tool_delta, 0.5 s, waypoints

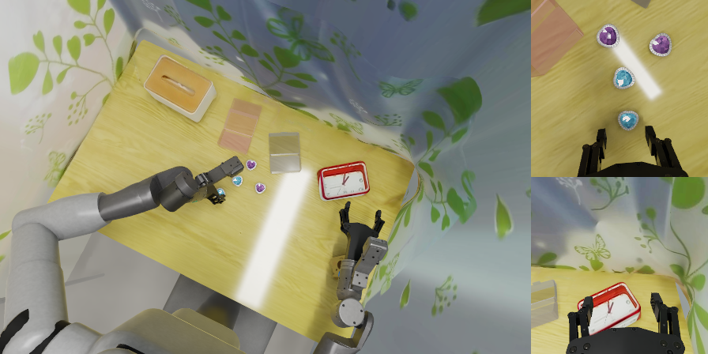R 247 888 58, 27 28 92, 96 1 -28, 72. L -147 1028 130, 22 97 15, 56 0 -83, 50. Camera 1096, 0 99 16, 100 0 0

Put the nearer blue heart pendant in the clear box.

L497510517499494502499
